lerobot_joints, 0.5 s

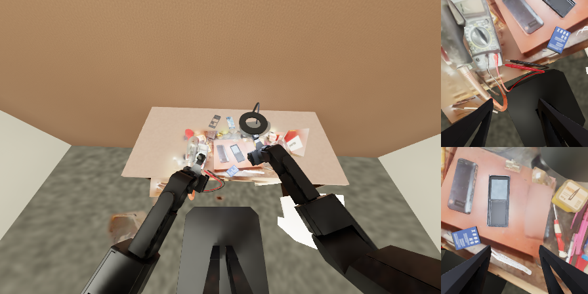R joints -5 16 21 -89 -17 6 63, 502 -159 97, 37 18 -91, 42 -91 -1, 66. L joints -14 -11 -21 111 5 -2 -68, 380 114 128, 38 -18 -91, -43 -90 0, 61. Torso joints 0. Base. Camera 217 25 683, 50 -1 -87, 0 -100 1
{"right_j1.pos": -5.0, "right_j2.pos": 16.4, "right_j3.pos": 20.8, "right_j4.pos": -89.1, "right_j5.pos": -17.4, "right_j6.pos": 5.5, "right_j7.pos": 63.4, "right_grip.pos": 66, "left_j1.pos": -14.1, "left_j2.pos": -11.5, "left_j3.pos": -20.9, "left_j4.pos": 110.7, "left_j5.pos": 5.3, "left_j6.pos": -2.0, "left_j7.pos": -68.4, "left_grip.pos": 61, "t1.pos": 0.0, "forward.pos": 0.0, "left.pos": 0.0, "turn_left.pos": 0.0}

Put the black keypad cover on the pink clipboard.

{"done": true}
